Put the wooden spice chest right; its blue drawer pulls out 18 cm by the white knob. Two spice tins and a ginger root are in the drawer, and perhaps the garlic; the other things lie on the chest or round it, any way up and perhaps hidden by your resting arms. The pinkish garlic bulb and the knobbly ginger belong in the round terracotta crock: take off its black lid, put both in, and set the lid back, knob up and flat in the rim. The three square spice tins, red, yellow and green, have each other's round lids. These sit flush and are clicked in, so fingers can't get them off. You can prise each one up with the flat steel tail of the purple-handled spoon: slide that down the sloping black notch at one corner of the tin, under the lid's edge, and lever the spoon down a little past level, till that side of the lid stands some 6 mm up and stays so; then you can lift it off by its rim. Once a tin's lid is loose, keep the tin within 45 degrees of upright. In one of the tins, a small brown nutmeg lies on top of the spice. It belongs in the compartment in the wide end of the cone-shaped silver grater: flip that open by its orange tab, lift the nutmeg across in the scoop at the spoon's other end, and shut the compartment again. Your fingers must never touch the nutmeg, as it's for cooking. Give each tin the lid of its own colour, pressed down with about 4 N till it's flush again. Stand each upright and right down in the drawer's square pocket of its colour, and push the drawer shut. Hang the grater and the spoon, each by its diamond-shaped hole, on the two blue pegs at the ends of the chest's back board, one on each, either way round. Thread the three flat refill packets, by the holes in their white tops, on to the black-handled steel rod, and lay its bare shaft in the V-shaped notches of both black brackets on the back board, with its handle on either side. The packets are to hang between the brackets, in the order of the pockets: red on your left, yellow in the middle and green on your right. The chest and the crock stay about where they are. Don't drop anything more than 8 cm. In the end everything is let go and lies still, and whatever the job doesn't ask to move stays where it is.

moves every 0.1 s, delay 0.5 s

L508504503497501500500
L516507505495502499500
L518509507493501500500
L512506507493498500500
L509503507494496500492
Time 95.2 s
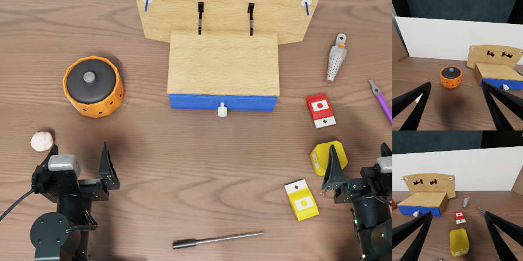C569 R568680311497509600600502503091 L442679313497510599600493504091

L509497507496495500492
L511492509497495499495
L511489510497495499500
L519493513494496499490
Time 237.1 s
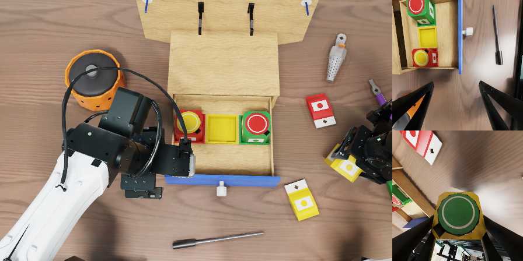C569 R572712313470595510585531458060 L477697307530594514497516401082

R487498508532468498490
R486497508533468498490
R486494509535468498490
R485493509535467498490
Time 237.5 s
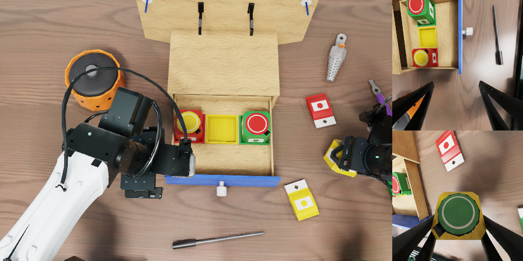C569 R573713316471591530594533488060 L477697307530594514497516401082

R484494508535467498490
R484496506531470499490
R483497505528473500490
R485502503521480501490
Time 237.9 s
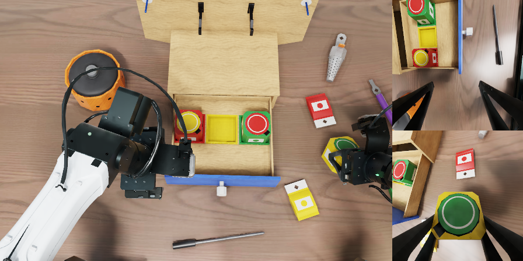C569 R572715319465578552593523528060 L477697307530594514497516401082

R487507501514486502490
R489503499508491503490
R491497500505494504490
R493491502505496503490
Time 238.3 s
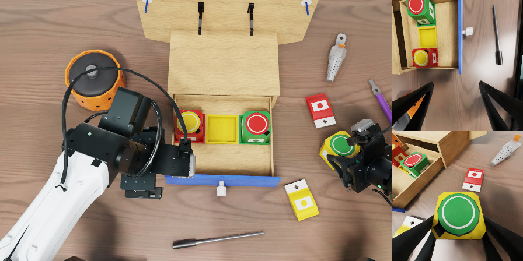C569 R571717321455565561584508554060 L477697307530594514497516401082

R494491503505496503490
R494491502505497504490
R494491502504497504490
R495493501503498503490
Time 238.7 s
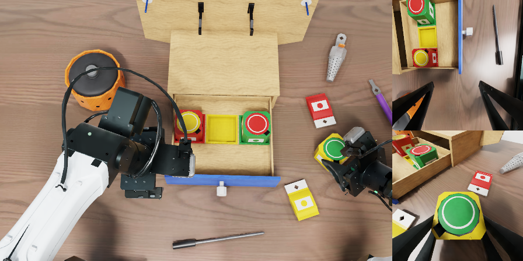C569 R569722321448559562577500564060 L477697307530594514497516401082

R496495501502498502490
R498497501
R499498501
hold
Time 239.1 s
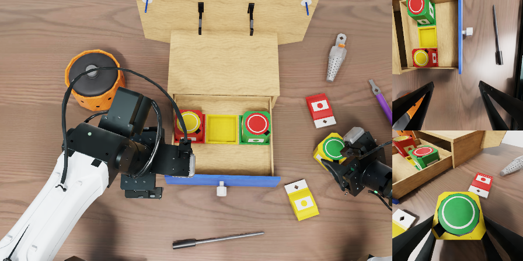C569 R569721321446557563576499565060 L477697307530594514497516401082

hold
hold
R501502501
R501504501
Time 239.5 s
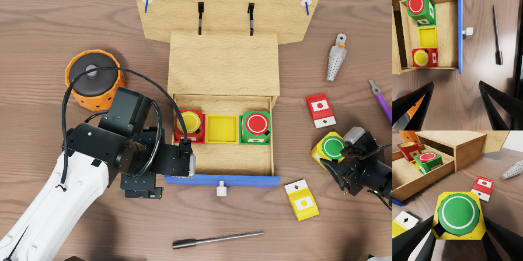C569 R568720321444554563575500566060 L477697307530594514497516401082

R501507501
R500509500
R499508499
R499506498
R499504497
R499504497
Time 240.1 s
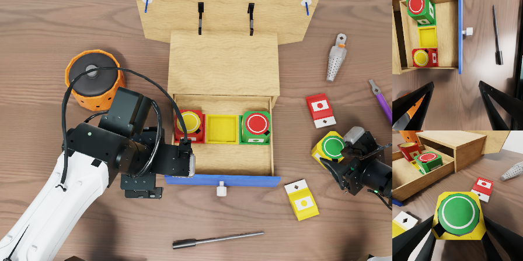C569 R568720322444554563575499567060 L477697307530594514497516401082

R499504497
R499504497
R499503498
R499502499
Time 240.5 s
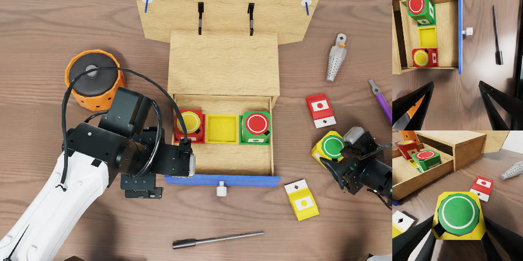C569 R568721322445554563575498567060 L477697307530594514497516401082

hold
R500501499499500500519
R501501500500500500519
R500500500500500499516
hold
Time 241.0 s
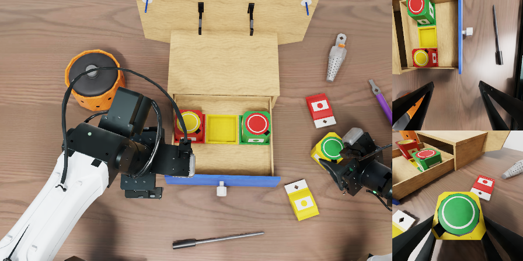C569 R568722322444554563575499567060 L477697307530594514497516401082

hold
hold
hold
hold
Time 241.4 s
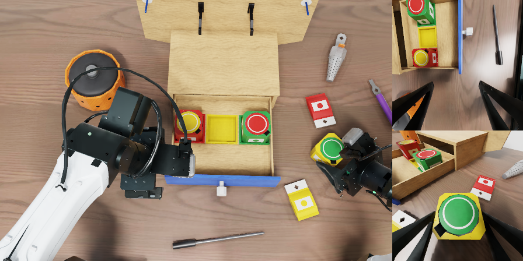C569 R568722322444554563574500567077 L477697307530594514497516401082

hold
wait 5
R503494506502500499500
R505488511504500498500
R502479510504499498500
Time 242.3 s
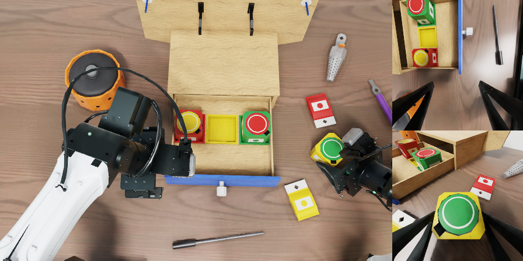C569 R568722322445555563575499566078 L477697307530594514497516401082

R499471509503498498500
R499464510502498497505
R501461511502499496505
R503467512496500489500
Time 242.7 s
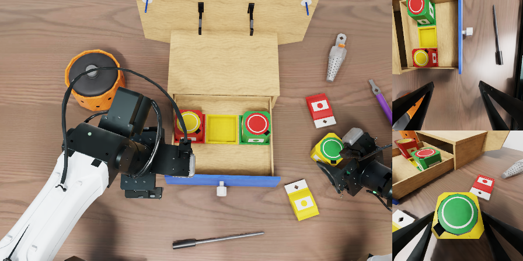C569 R568722322445555563575498566078 L477697307530594514497516401082

R503473512491500484500
R505483512484501478500
R509490511479502474500
R511492511476504470500
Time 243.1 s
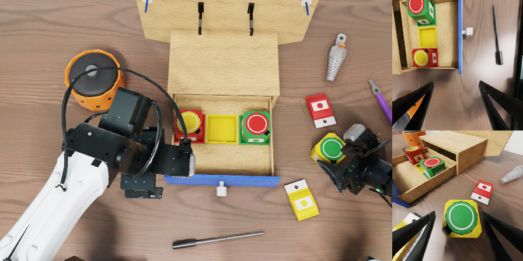C569 R567713321444556561574500567082 L477697307530594514497516401082

R514490513476504467500
R516499510477506469500
R519507507479507472500
R518516506487507480500
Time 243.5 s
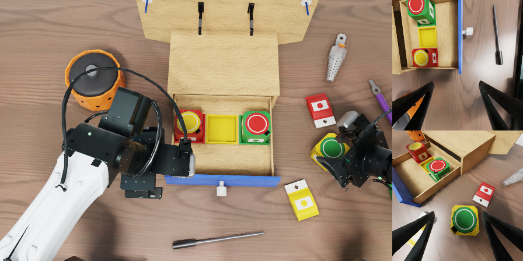C569 R564707320452575545571503571082 L477697307530594514497516401082

R516520508494506487500
R511513509498505493500
R506509505498503496500
R503506503498502498500
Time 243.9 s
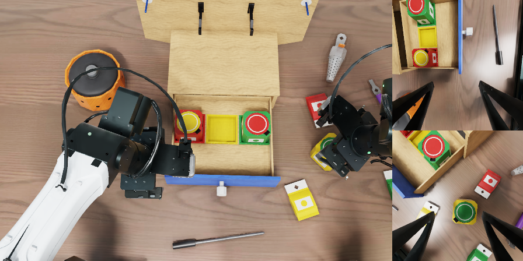C569 R564706320476595520570503571082 L477697307530594514497516401082

R501505503
R500504503
R500504503
R500503503
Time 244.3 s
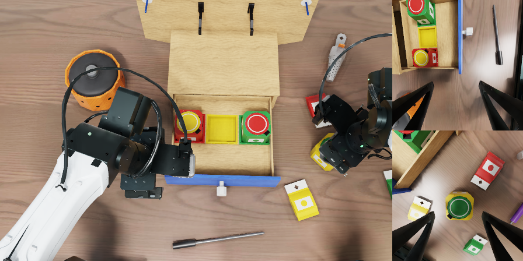C569 R568710321486598516573499569082 L477697307530594514497516401082

R500500504
R500499503
R500498503
R500498503
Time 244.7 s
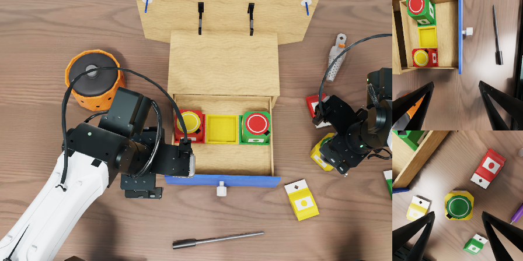C569 R568711321487598514573500568082 L477697307530594514497516401082

R500498503
R500498503
R500498503
R500498502
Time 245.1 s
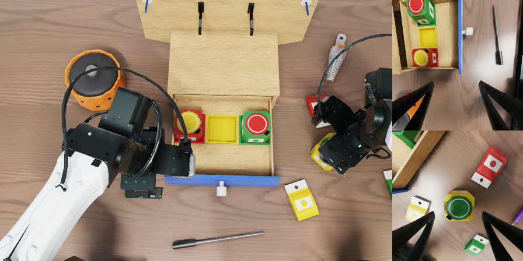C569 R568712321488598514574500568082 L477697307530594514497516401082

hold
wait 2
R500506498
R499511497
R499513494498500500500
